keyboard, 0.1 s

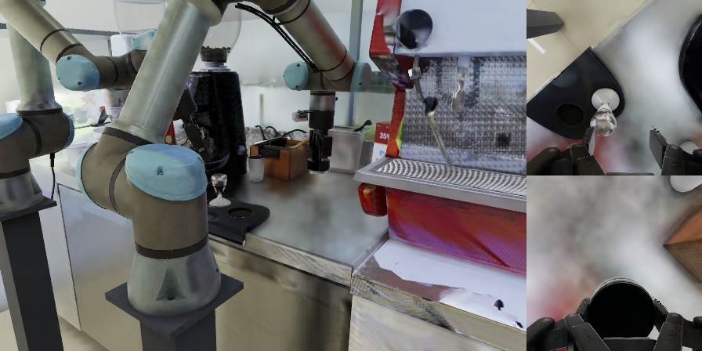R 174 298 1136, -1 100 -1, -18 0 98, 71. L -156 229 974, 38 92 9, -23 0 97, 65. Camera 370, 0 28 96, 100 0 0

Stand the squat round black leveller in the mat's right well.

R> a18 r2 s19 e1 x40 L> a18 r5 w13 x1
